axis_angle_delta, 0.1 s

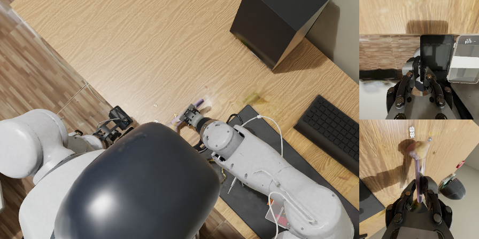R 318 105 59, 4 62 -78, -17 78 61, 18. L 108 212 -7, 36 0 -93, 0 -100 1, 1. Camera 143 -32 1275, 12 12 -99, 70 -72 0

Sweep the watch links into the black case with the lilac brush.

right position: -0.1 0.1 -0.1; rotation: 0.23 0.23 0.94 0.1; gripper: 0.0
left position: 0.0 0.0 0.0; gripper: 0.0
